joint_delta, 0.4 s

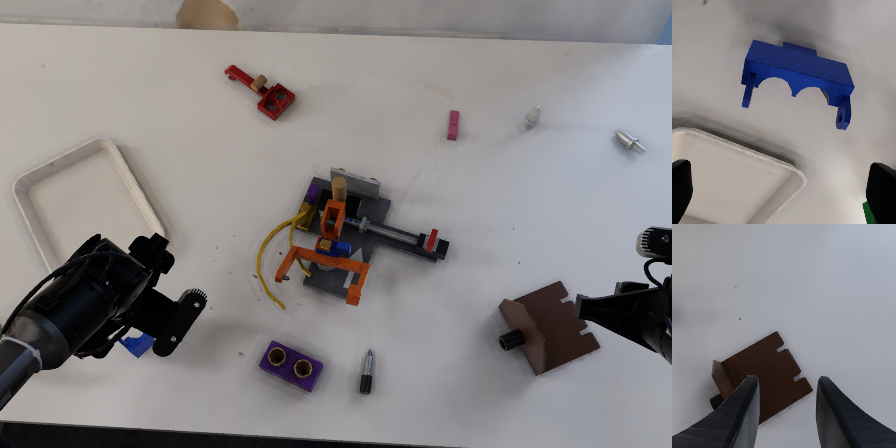R joints -10 50 -46 -1 56 0, 227 -314 243, 58 -7 -81, -10 -99 2, 30. L joints -23 75 -42 21 57 86, 227 283 127, 19 28 -94, -88 47 -4, 95. Camera -1 -14 873, 43 4 -90, 6 -100 -2

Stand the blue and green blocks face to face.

R493488502503496498500 L453480566463454589501
